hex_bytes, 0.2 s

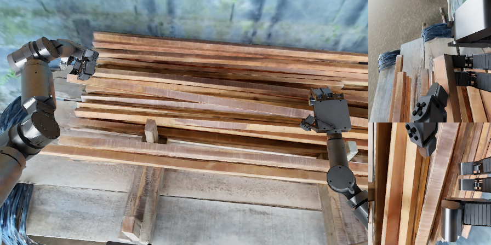R 471 843 540, 1 93 38, -52 33 -79, 56, tips -59 -60 141, -74 -124 140, -51 -144 139, -6 -90 63. L -389 791 662, -16 77 -61, -44 50 75, 21, tips -55 93 117, -59 121 117, -32 137 121, -11 105 32. Camera 1041, 0 86 51, 100 0 0

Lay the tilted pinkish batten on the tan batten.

8027F98687F77BB836895800800800800800800800800800800800800800800800800800800FFF800800800800800800800800800800800800
